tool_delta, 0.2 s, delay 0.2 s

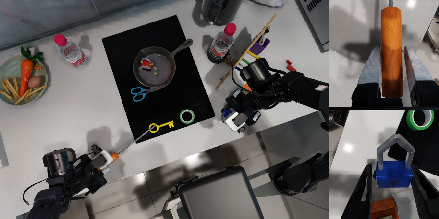R 206 780 111, -45 87 -19, -65 -17 74, 36. L -193 800 -51, 32 91 26, 63 0 -78, 22. Camera 906, 0 99 16, 100 0 0

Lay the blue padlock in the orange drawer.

R442499470500466490464 L500500500500500500478
